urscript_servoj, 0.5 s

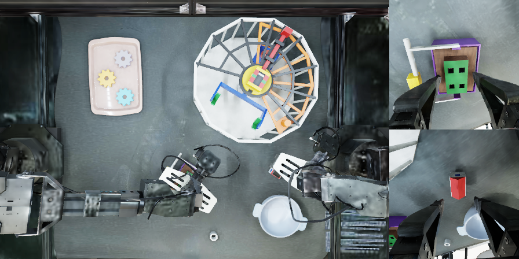R joints 3 -22 52 1 56 126, -23 -248 97, -1 7 -100, -53 -85 -5, 43. L joints -7 27 -2 0 64 -64, -65 16 54, 0 -1 -100, -55 -84 1, 49. Camera 113 0 897, -3 -1 -100, 0 -100 1
servoj([0.0566, -0.3856, 0.8997, 0.0094, 0.9709, 2.2041]) # right
rq_move(79) # right
servoj([-0.1251, 0.4735, -0.0356, -0.0074, 1.1134, -1.1223]) # left
rq_move(54) # left

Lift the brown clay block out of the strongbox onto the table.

servoj([0.0507, -0.4223, 0.8699, 0.0177, 1.0241, 2.1867]) # right
rq_move(73) # right
rq_move(57) # left
